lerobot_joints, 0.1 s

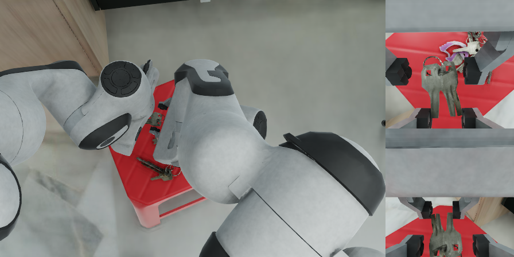R joints 49 44 -15 -121 137 137 -110, 460 95 119, 31 70 -64, 91 -42 -1, 48. L joints 27 43 -31 -129 62 157 104, 471 138 118, 0 0 -100, -90 43 0, 28. Camera 210 48 1157, 20 -3 -98, -13 -99 0
{"right_j1.pos": 49.4, "right_j2.pos": 43.8, "right_j3.pos": -15.0, "right_j4.pos": -120.9, "right_j5.pos": 136.7, "right_j6.pos": 137.3, "right_j7.pos": -109.8, "right_grip.pos": 62, "left_j1.pos": 26.8, "left_j2.pos": 43.4, "left_j3.pos": -30.8, "left_j4.pos": -129.5, "left_j5.pos": 62.2, "left_j6.pos": 156.7, "left_j7.pos": 103.5, "left_grip.pos": 36}

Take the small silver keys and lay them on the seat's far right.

{"right_j1.pos": 49.9, "right_j2.pos": 44.3, "right_j3.pos": -14.8, "right_j4.pos": -120.1, "right_j5.pos": 138.3, "right_j6.pos": 138.1, "right_j7.pos": -110.1, "right_grip.pos": 64, "left_j1.pos": 26.8, "left_j2.pos": 43.4, "left_j3.pos": -30.8, "left_j4.pos": -129.5, "left_j5.pos": 62.2, "left_j6.pos": 156.8, "left_j7.pos": 103.5, "left_grip.pos": 27}
